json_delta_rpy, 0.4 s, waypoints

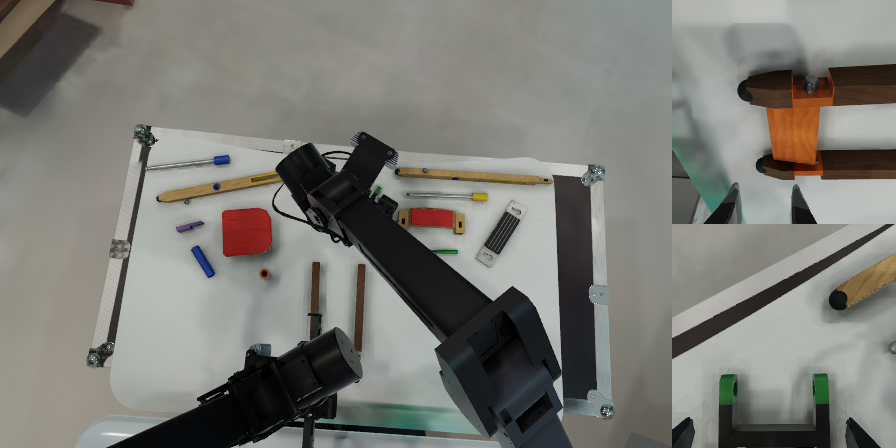R 453 -19 27, 45 -24 -86, -49 -87 -1, 73. L 155 4 62, -1 -30 -95, 100 0 -1, 24. Camera 226 3 759, 22 1 -98, 7 -100 0

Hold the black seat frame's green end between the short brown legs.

{"right": {"position": {"x": 1.9, "y": -2.8, "z": -11.2}, "rotation": {"roll": -0.4, "pitch": 0.6, "yaw": 0.3}, "grip": 0.83}, "left": {"rotation": {"roll": 0.0, "pitch": -0.1, "yaw": 0.0}}}
